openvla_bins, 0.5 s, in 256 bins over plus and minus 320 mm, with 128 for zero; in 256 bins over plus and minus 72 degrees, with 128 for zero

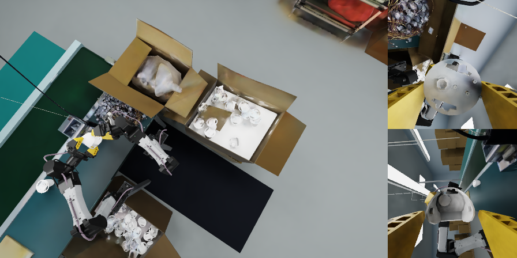R -517 36 926, -95 32 -3, 4 21 98, 93. L -570 75 917, 50 -82 28, -25 -45 -86, 87. Camera 1267, 0 -16 -99

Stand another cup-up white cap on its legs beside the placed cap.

142 92 121 145 134 167 254 110 133 129 125 120 123 220
